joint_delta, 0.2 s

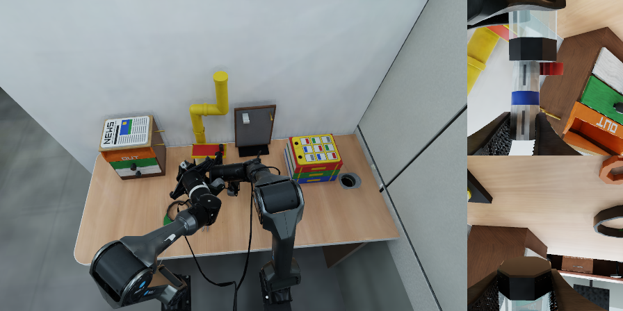R joints 6 106 -51 87 50 40, 350 70 95, 26 80 -53, -96 23 -14, 36. L joints -43 79 -36 87 56 30, 335 105 189, 85 36 -39, -51 75 -42, 21. Camera -118 -34 916, 55 -2 -83, -7 -100 -2

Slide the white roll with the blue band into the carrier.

R500500499499502500464 L498500509499499499493
